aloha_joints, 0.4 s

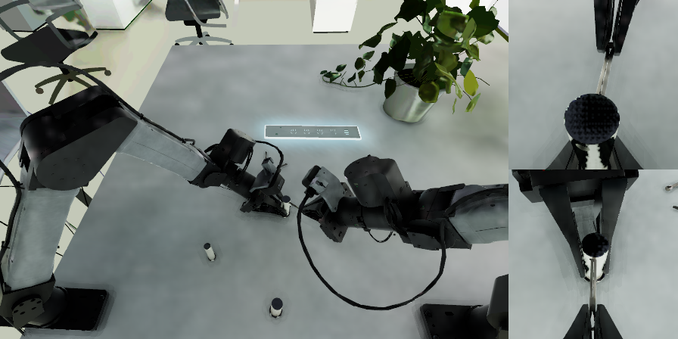R joints 54 84 29 14 -4 -4, 203 -99 68, 38 64 -66, 87 -50 1, 6. L joints -47 131 71 14 54 40, 234 -50 22, -31 -85 -43, -94 34 0, 19. Camera -80 -10 565, 62 5 -78, 5 -100 -3
[-0.819, 2.292, 1.241, 0.238, 0.939, 0.700, 0.20, 0.943, 1.465, 0.501, 0.238, -0.068, -0.077, 0.06]

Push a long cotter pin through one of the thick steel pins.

[-0.826, 2.291, 1.243, 0.229, 0.931, 0.700, 0.00, 1.037, 1.482, 0.599, 0.086, 0.101, 0.096, 0.00]
